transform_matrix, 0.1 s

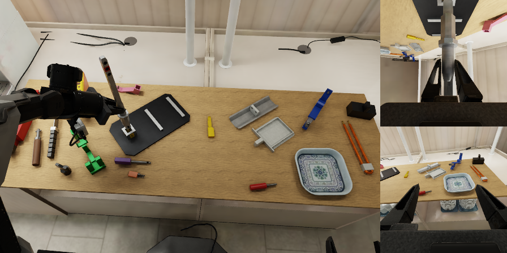R 129 -328 219, 100 3 -5, 2 -99 -10, 91. L 451 226 193, 47 -52 -71, 75 66 1, 20. Camera 40 -6 774, 53 4 -85, 7 -100 0
right matrix: 0.050 0.024 0.998 0.129 -0.097 -0.995 0.029 -0.328 0.994 -0.098 -0.047 0.219; gripper: 0.091
left matrix: -0.468 0.747 0.472 0.451 0.537 0.665 -0.519 0.226 -0.701 0.010 -0.713 0.193; gripper: 0.020

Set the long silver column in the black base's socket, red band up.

left matrix: -0.472 0.751 0.461 0.449 0.543 0.660 -0.519 0.225 -0.694 0.005 -0.720 0.184; gripper: 0.008
